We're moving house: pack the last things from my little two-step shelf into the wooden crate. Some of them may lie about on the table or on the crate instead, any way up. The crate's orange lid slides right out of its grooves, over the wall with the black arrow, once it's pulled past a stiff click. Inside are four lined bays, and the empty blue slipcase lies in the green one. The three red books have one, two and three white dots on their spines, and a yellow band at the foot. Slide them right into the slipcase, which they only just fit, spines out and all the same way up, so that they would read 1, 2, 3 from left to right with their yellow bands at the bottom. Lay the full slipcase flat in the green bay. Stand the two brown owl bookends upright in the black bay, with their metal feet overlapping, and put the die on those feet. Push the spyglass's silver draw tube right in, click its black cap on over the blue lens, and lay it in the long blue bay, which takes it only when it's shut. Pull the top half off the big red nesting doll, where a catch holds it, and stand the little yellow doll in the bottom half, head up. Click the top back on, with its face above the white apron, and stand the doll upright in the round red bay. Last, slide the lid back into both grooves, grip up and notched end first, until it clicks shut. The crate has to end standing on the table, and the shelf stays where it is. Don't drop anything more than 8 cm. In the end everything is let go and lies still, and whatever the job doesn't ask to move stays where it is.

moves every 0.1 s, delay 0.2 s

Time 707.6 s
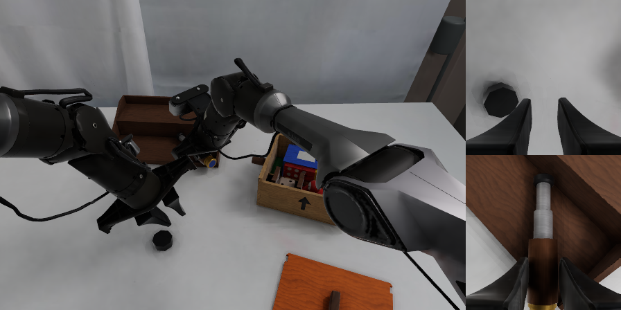C543 R479616375467586538575500566025 L472610330536591520581459542022

hold
R500494502
R500494502
R500494502
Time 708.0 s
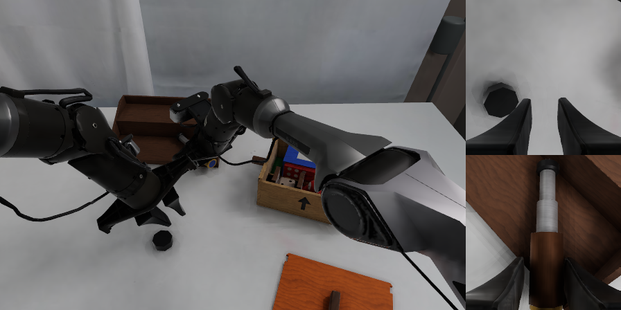C543 R479619374467587536575501566031 L472610330536591520581459542022

R501494502
R500494502
R501494502
R501495501
R501498500
hold
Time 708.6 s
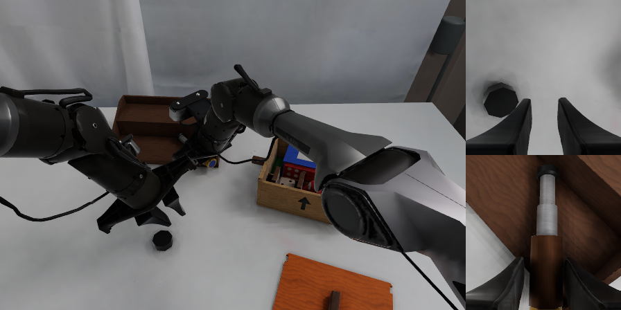C543 R478619375466587537575501567031 L472610330536591520581459542022

hold
R500498500
R500498501
hold
